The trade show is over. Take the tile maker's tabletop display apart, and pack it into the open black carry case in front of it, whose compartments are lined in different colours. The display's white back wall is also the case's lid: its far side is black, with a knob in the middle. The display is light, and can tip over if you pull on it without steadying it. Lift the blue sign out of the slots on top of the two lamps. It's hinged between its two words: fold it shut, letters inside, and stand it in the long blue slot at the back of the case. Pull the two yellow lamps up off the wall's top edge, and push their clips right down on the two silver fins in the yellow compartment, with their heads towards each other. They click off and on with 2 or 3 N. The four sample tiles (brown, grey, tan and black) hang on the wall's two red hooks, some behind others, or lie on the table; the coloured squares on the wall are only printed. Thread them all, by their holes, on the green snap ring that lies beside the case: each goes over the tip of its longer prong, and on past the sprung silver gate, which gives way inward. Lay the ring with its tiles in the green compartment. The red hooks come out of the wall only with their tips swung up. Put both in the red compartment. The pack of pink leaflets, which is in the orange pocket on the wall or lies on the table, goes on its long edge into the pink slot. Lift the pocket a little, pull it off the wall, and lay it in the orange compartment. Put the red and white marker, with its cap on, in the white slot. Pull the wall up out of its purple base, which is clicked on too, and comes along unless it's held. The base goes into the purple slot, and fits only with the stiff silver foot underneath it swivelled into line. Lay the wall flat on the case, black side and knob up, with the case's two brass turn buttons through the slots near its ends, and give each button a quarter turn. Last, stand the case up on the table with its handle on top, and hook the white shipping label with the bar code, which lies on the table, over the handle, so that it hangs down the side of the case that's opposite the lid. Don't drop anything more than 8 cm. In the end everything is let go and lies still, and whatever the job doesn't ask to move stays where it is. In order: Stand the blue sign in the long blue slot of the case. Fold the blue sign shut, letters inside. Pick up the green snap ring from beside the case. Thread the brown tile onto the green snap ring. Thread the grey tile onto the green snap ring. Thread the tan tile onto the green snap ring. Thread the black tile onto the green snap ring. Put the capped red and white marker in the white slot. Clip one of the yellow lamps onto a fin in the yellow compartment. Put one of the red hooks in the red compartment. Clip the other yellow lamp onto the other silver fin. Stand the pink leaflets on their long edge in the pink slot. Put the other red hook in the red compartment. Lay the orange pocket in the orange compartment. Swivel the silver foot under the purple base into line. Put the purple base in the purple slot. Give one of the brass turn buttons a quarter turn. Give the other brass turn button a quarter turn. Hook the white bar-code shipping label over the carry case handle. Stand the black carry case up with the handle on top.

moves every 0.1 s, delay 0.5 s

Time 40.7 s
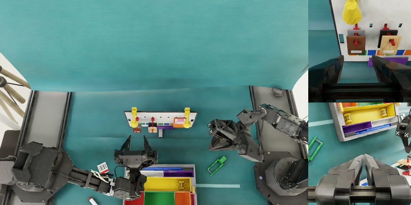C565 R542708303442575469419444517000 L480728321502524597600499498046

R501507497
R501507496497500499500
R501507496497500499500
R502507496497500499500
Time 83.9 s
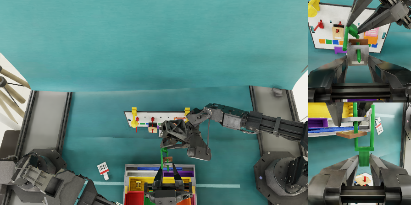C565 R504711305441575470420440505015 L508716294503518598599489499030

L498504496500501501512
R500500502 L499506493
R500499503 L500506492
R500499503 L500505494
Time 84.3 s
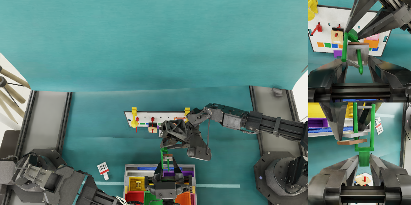C565 R504711304441575470420440504015 L508716298502518598599490500033

R500500503 L500505494
R500499502 L499504481
R501500502 L499503468
L499502471
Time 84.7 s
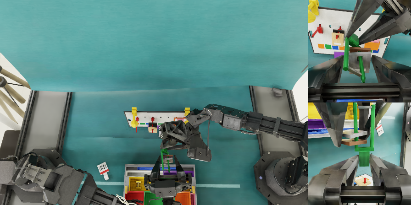C565 R504711304442575469420440503015 L508715299501518598599489501045

R514495501 L498504475500500502500
R529490501 L496506481
R532487500 L495507486499499502500
R533490500 L492510505499500503500
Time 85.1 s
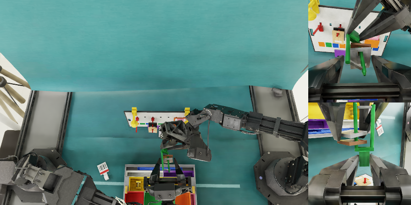C565 R504711304442575469420440503015 L508715294502519598599489500045

R533496499 L490513522498501503500
R535498499 L487513536498500503500
R525499499 L490505532
R525504499 L490506533498499502500
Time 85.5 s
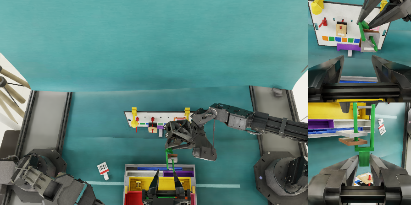C565 R511709304442575470420440505015 L506716286502519598600490500045

R528509498 L488507534
R532511499 L486509539498500502500
R523508499 L490505532
R512505498 L490506533499499502500
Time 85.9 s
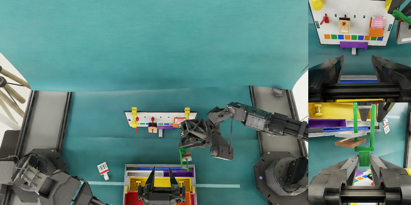C565 R522708304441575470420440504015 L502721293503521598600494498045

R505502498 L491507532499500502500
R502501498 L491507533
R502502499 L492506531499499501500
R501501499 L494503520
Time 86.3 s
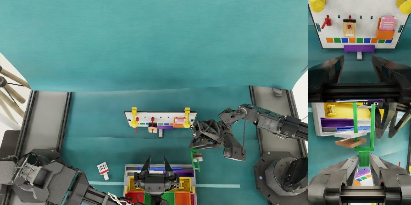C565 R531710304441575470421439504015 L498724304503523597600497498045

R501501499 L498501516
L499502515
L499502516
L499501516
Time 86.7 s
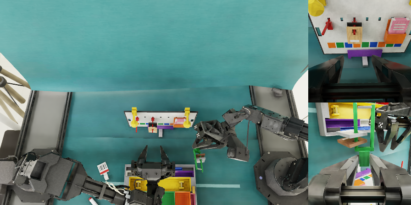C565 R532711304441575470421439504015 L495727313503525597600500497045

L499501514
L499500513
L499501513
L499501513
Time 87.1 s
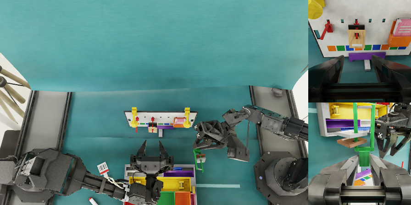C565 R532711304441575470421439504015 L495729317503525597600500497045

L499500510
L499499507
L499499505
L499499505
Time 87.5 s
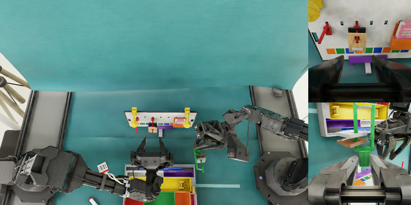C565 R532711304441575470421439504015 L495729320503525597600500496045

L499499505
L499499505
L499499504
L500499502
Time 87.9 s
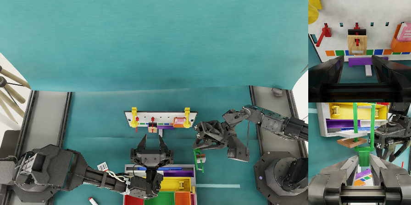C565 R532711304441575470421439504015 L495730322503525597600500497045

hold
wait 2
L501500508
L500500516
L500500516
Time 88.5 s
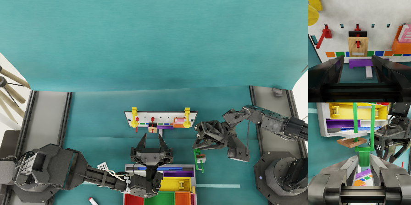C565 R532711304441575470421439504015 L495729323503525597600500497045

L500501512
L500501505
L500501502
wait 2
L500501500500500501476
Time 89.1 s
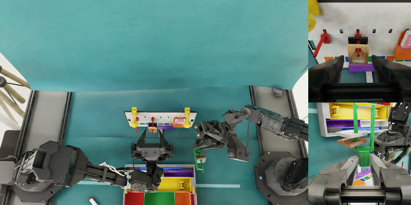C565 R532711304441575470421439504015 L495729328502525597600499498045

L500500500500500500476
L500501500500501500486
L500501500500500501493
L500500500500500500493
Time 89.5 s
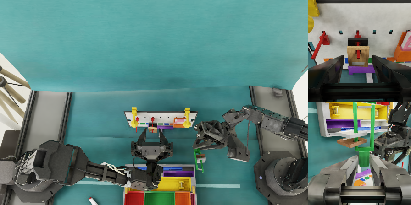C565 R532711304441575470421439504015 L495729328503525597600499498045

L500500500500500500493
hold
hold
hold
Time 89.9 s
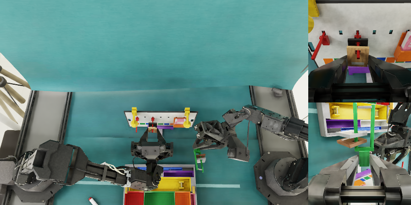C565 R532711304441575470421439504015 L495729328503525597600499497029

hold
L500499494
L499498490
L499497482
L501497476
L502497469
L502497466
L506494461
L509492459500500498490
L511493460
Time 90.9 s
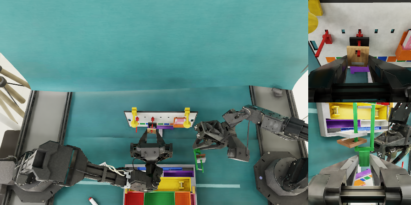C565 R532711304441575470421439504015 L494729325502524597600500498029

R489491501 L512495459502500499490
R477481501 L513495459
R468474501 L513494459502500499490
R461481500502498500490 L513494457
